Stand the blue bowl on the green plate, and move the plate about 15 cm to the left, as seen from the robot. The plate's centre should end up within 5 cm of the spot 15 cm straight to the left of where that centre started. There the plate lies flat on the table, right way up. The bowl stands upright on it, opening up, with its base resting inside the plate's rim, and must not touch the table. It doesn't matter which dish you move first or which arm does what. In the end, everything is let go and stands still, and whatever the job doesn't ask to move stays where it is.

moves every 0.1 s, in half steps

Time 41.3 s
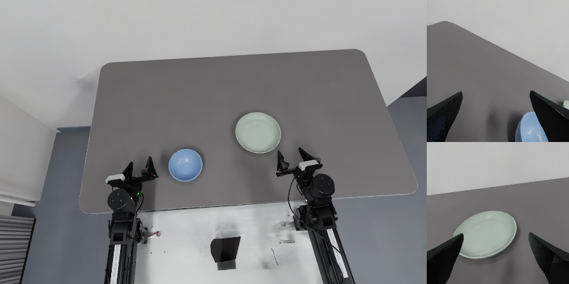C567 R573697329475521595596518521085 L437698320503521598589455507085

R501506508490498501500 L506504500492504501500
R503512518482496501500 L512508499482506503500
R502508528476492502490 L522514500472512504491
R501506534472490502490 L526520498463514505491
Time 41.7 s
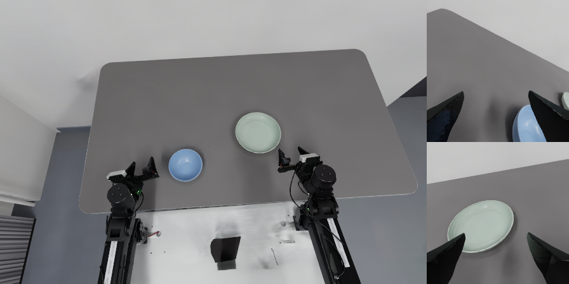C567 R575702333474537589596522518078 L440699320507534594589456509079

R501508538468490504488 L526522498462516505490
R501512538466488503493 L526522496461516507494
R501514538466488503490 L529524494461516507492
R501518534464488501493 L529522494459516507494
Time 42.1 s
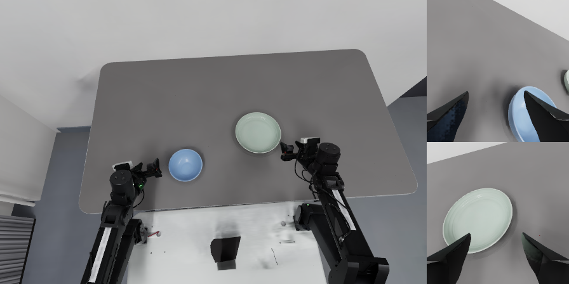C567 R576705340469557576594529517065 L445702320515556581591461510068

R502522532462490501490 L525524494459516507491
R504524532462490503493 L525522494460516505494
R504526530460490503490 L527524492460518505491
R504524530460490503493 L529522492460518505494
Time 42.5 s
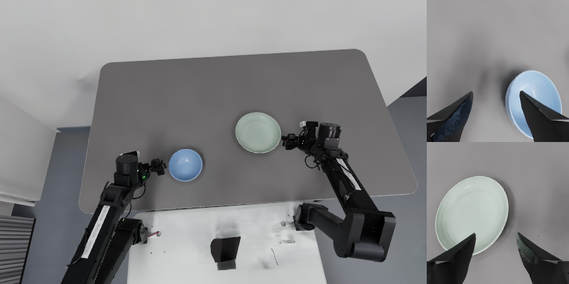C567 R578709348465574558593534513052 L449705320519575563593466511057

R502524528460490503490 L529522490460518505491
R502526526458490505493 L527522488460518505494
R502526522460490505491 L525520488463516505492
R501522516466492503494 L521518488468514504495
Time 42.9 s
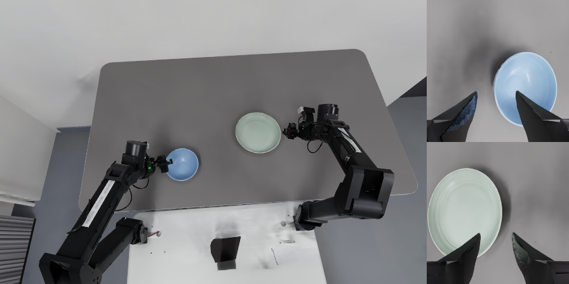C567 R579713354462585536592538509040 L454708319522588541595471510047

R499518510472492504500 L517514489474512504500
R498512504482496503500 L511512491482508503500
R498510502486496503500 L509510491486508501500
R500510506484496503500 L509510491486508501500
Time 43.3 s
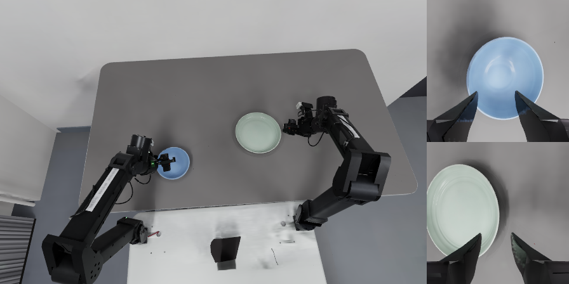C567 R580714357460588526592539507038 L456709319523593530596473509045

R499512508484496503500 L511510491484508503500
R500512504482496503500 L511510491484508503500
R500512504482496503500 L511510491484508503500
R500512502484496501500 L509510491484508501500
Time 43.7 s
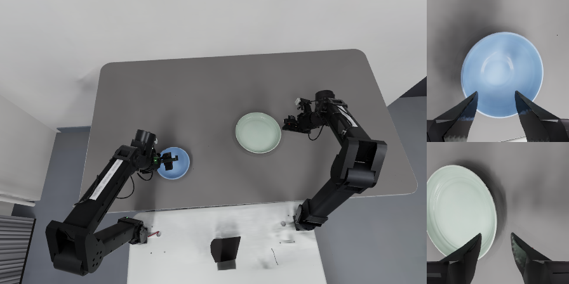C567 R580716359459590517591541505038 L458710319522595522597475508045

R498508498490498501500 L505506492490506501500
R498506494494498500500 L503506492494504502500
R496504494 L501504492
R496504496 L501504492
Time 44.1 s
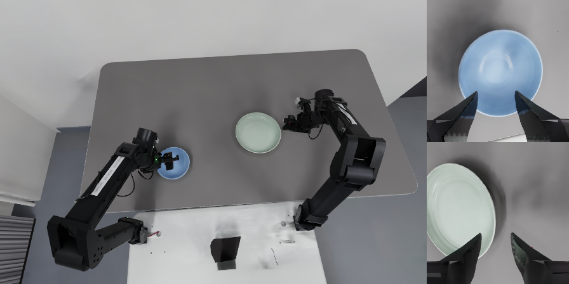C567 R580716359459590515591541505038 L458710318523596519597476508045

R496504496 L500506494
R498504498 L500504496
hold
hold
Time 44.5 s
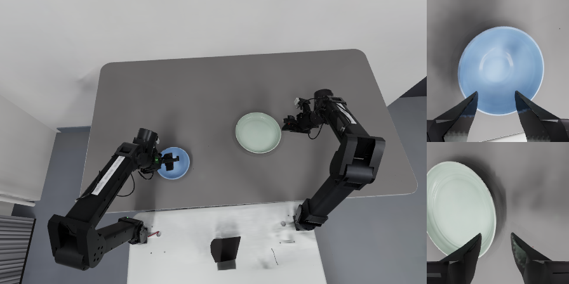C567 R580717359459590514591541505038 L458711318522596518597476507045

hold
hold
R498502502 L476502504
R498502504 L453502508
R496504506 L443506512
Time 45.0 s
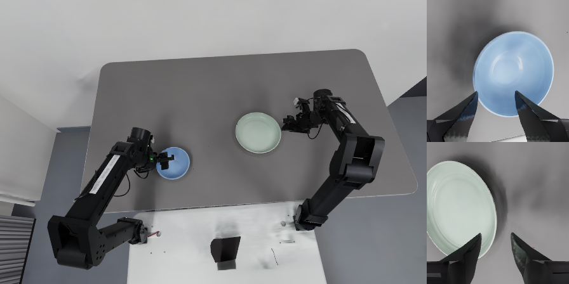C567 R580717359459590513591541505038 L452711319521596518597477508045

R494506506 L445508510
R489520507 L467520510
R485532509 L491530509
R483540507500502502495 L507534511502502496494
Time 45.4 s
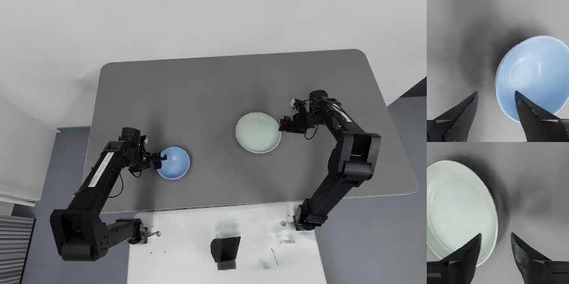C567 R577721360459590513591541506037 L447716320521596517597477507044

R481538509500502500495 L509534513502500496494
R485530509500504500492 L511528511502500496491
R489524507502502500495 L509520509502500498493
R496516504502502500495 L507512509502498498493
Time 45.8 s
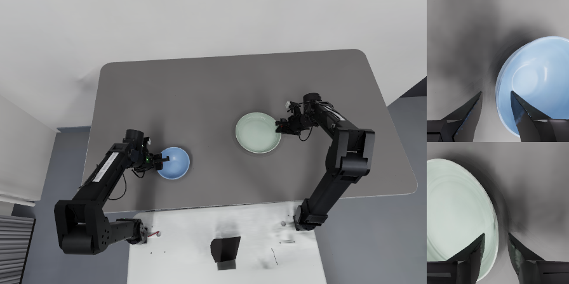C567 R575726361459590513591541506029 L448721321522596517597477506033

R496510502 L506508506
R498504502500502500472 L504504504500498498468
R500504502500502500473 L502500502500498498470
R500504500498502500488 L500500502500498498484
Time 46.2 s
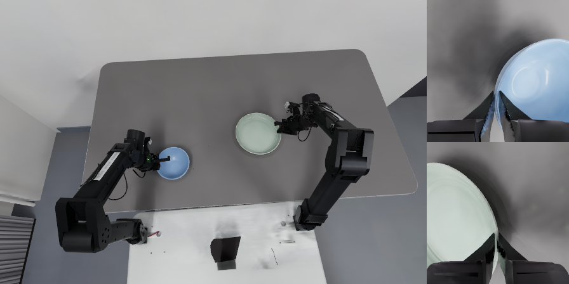C567 R574727361458590514591541505003 L448722322522596517597476506004

hold
hold
hold
R502490500 L504476500
R502476500 L504454500
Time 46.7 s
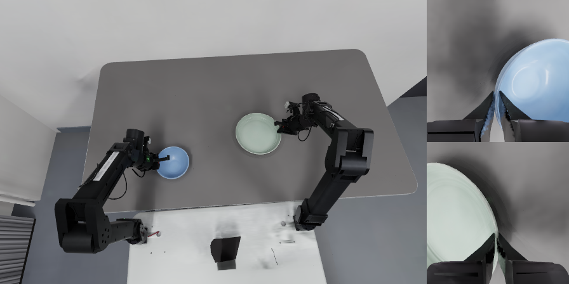C567 R575727361460591513592540505003 L448719322522596518597476507004

R500454500 L502424498
R496434500 L502408494
R494448502504500504498 L503440490
R494474500 L503480488
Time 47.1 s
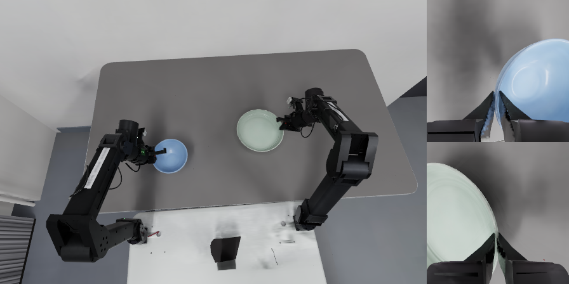C567 R575720362461591513592539505003 L448706323523595520597476507004

R494490498 L503502488
R494490500 L502500496
R494490500
R494490500
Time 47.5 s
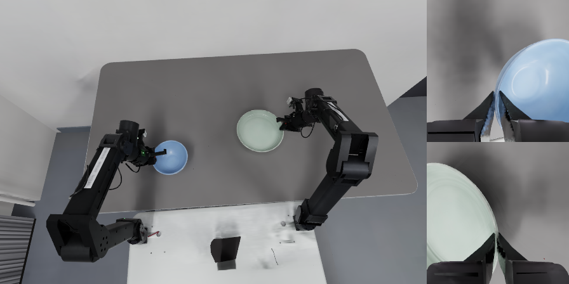C567 R575719361461591513592539504003 L448706322523596518597476507004

R494490500
R494492502
R496496500
hold
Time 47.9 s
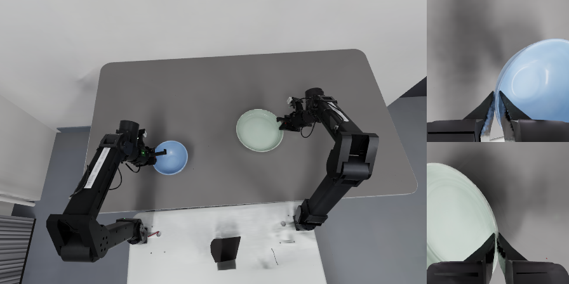C567 R575718361459590513591541505003 L448706322523596517597476507004

hold
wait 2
R486502499498500500498 L502500502
R470506498496500498498
R446512496 L508500507
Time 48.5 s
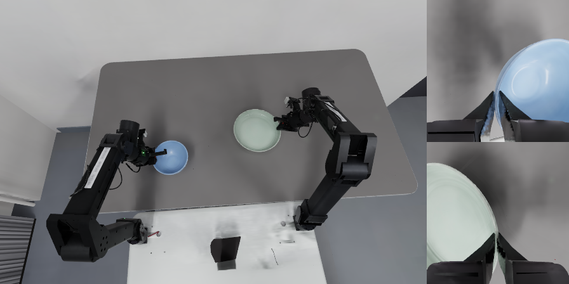C567 R570719361458590512591541505003 L449706322523596517597476507004

R434518495496500496498 L511500509
R444516498496502494498 L511500509
R444516500498504494498 L515502513
R442520498498504496498 L519502517
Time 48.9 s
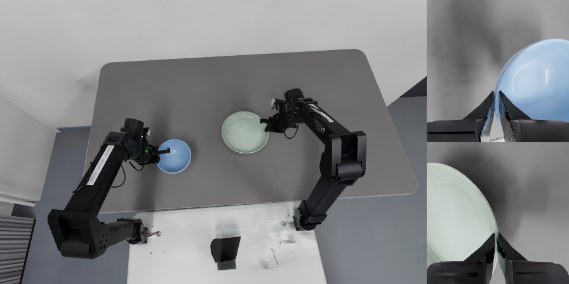C567 R557721359460591510591540504003 L452706324524596517597475507004

R432522497 L520500522
R430524499 L526500526
R430526499 L534502531
R444522500 L530502528
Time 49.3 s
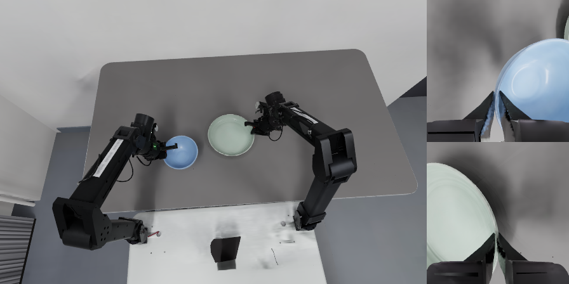C567 R543724358459591509591541504003 L458706328524596516597475506004

R462520503 L540500533
R471522506502504494498 L549500542
R481518507502502494498 L541502535
R492514505 L539502535
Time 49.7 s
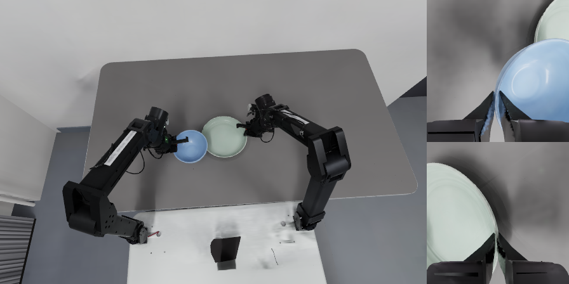C567 R537726357460591509592540504003 L468706334524596517597475506004

R504512506 L547502540
R503512508 L547502540
R506512506500502496522 L547504540
R506510504500502496522 L551504544
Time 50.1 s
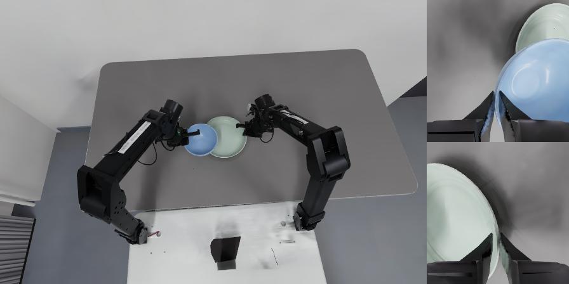C567 R537726357460591510591540504016 L478706341524596517597475506004

R506508504502502496515 L551504540
R508504505 L549506540
R510498503 L551508542
R512496503 L543510535
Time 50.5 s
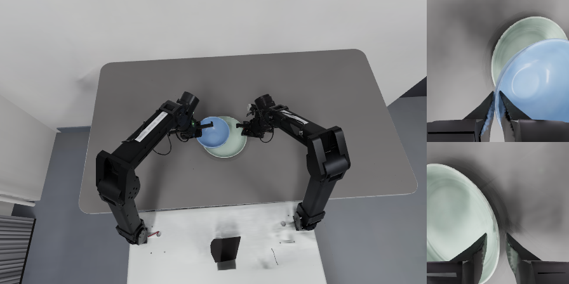C567 R537726357459591510591540503024 L489707349525595517596474506004

R526470500 L534520531
R538448497 L530530532
R530454498 L518526525
R528480498 L522532522
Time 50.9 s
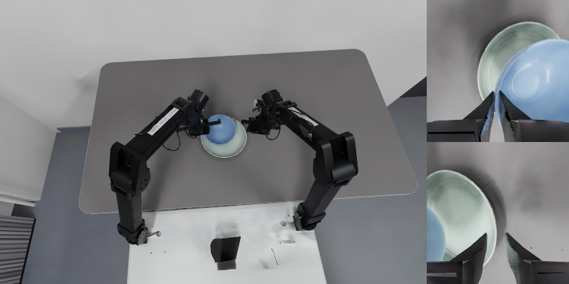C567 R542719357460591511592540502024 L495711353524596516597475507004

R532498498 L528542522
R536496503 L521552516
R532496500 L505548508
R526496500 L495532510
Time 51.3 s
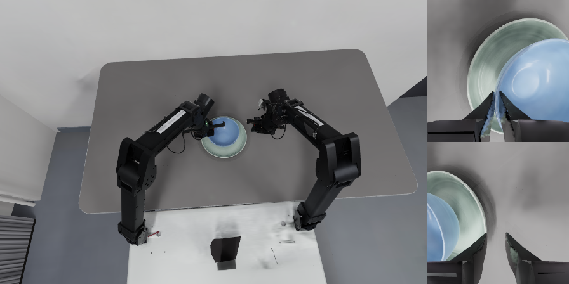C567 R547718358460591511592540502024 L499718354524596515597475507004

R524496500 L495526512
R520496500 L493516512504498502525
R518496501 L493512510504498504525
R516494501 L492502505502498504520
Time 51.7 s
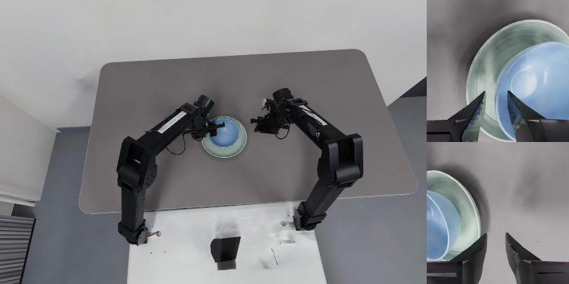C567 R550717357460591510592540502024 L499720355524596517596474507026

R514494501 L490496503502498504505
R510480501 L482468497
R508470503 L477446492
R506470502 L477444492
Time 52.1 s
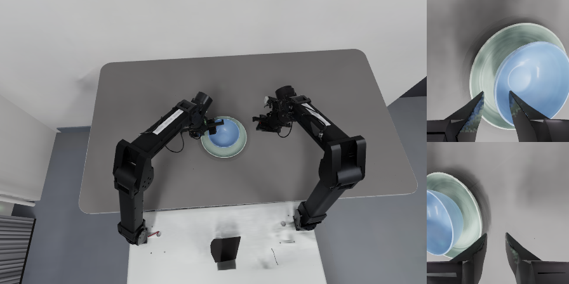C567 R551713358460591511592540502024 L498713354525595518596474507030

R506458498 L473434486
R506444498 L467416479498500506500
R506458498 L473440486
R506486496 L483482493
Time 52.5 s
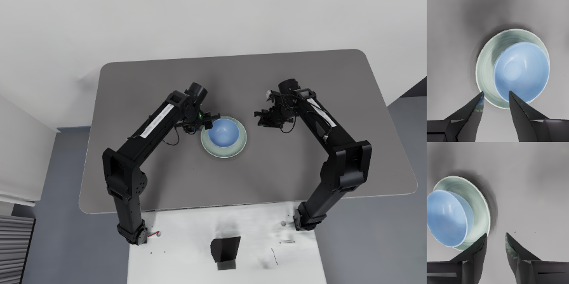C567 R551705358460591511592540503024 L494699352524595518596474508030

R506504496 L488514495498502506500
R506504500 L492512501
R506504500 L494508504
R504504500 L496504506
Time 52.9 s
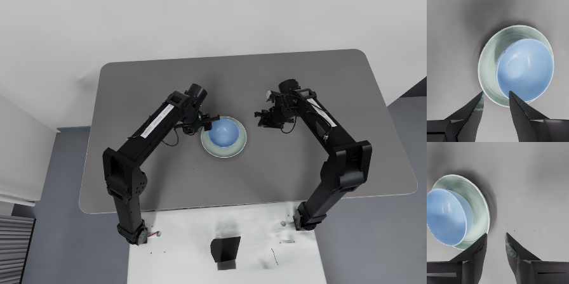C567 R552705358460591511592540503024 L494700351524596517597475507030

R504502500 L496504504
R504502500 L496504504
L496504502
hold
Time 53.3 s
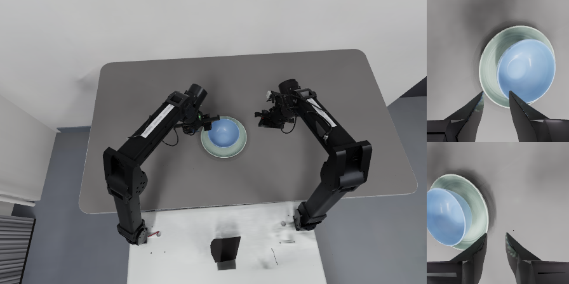C567 R552705358461591511592539503024 L494700352523596517597476507030

hold
hold
hold
hold
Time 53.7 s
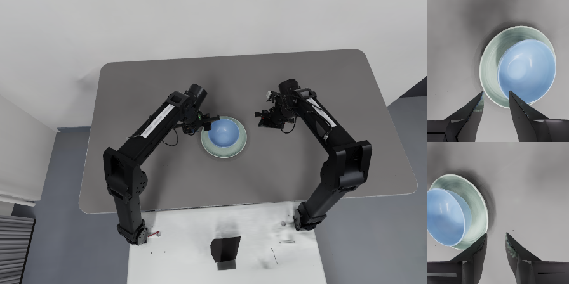C567 R552705358461591511592539503024 L493700352523596517597476507030

hold
hold
hold
hold
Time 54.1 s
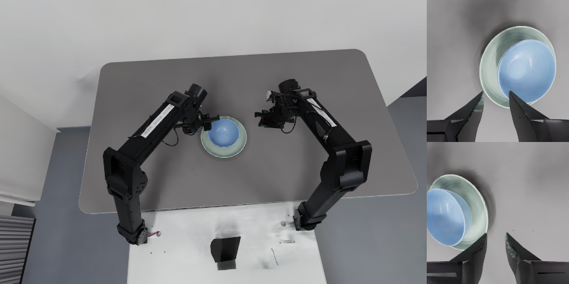C567 R552705358461591511592539503024 L493700352523596517597476507030

hold
hold
hold
hold
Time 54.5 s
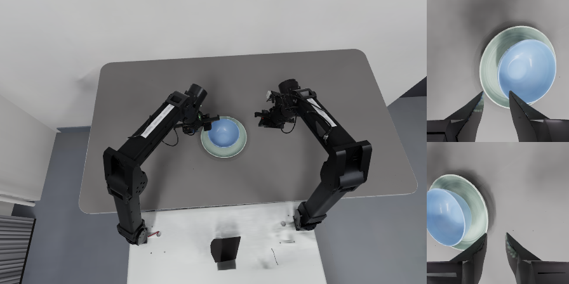C567 R552705358461591511592539503024 L493700352523596517597476507030

done
